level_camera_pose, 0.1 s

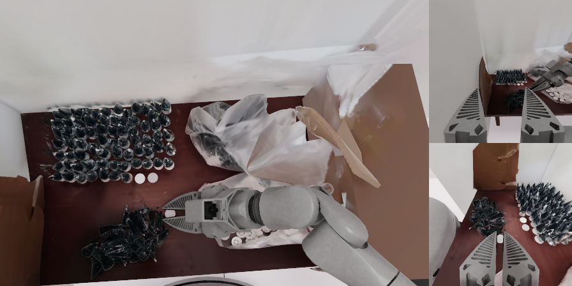R -71 816 11, -71 70 -2, -4 0 100, 17. L -265 628 -188, -7 38 92, 100 3 6, 119. Camera 842, 3 98 21, 100 -3 0
R482704253429570498496500600017 L434657203493538592600503506119

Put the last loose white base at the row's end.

R482703253428570498497500600013
